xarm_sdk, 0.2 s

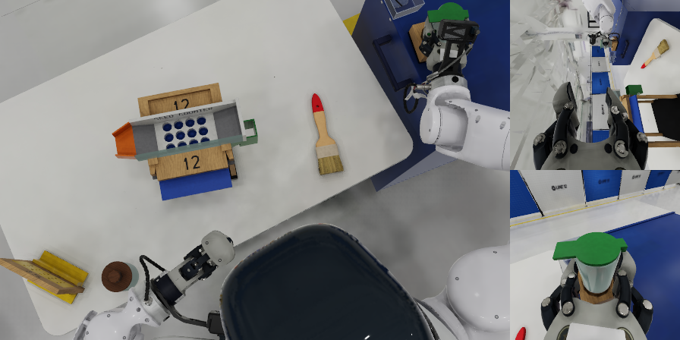R 449 -600 244, 81 -57 -12, -58 -82 -2, 63. L 276 34 350, 12 -99 0, 0 0 -100, 49. Camera 195 26 1299, 17 -11 -98, -52 -85 0
right.set_servo_cartesian([448.5, -600.4, 244.1, -173.0, -82.9, -42.2])
right.set_gripper_position(463)
left.set_servo_cartesian([276.1, 33.8, 349.7, -90.1, 0.1, -173.4])
left.set_gripper_position(358)

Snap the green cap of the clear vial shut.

right.set_servo_cartesian([448.2, -600.3, 234.5, -173.9, -82.7, -41.1])
right.set_gripper_position(161)
left.set_servo_cartesian([276.2, 33.8, 349.6, -90.0, 0.0, -173.4])
left.set_gripper_position(363)
